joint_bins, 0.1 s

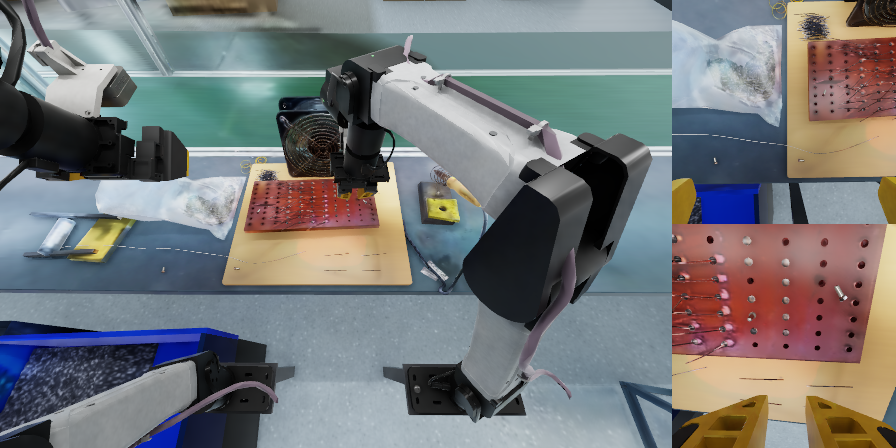R joints 29 116 110 -79 -1 25, 350 -28 145, 5 6 -100, 8 -100 -6, 18. L joints 14 78 98 -84 7 12, 278 278 303, 46 -1 -89, 0 -100 1, 94. Camera 45 4 550, 50 1 -87, 1 -100 -1

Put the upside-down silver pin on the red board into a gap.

130 135 128 132 128 130 49 128 128 128 128 128 128 255
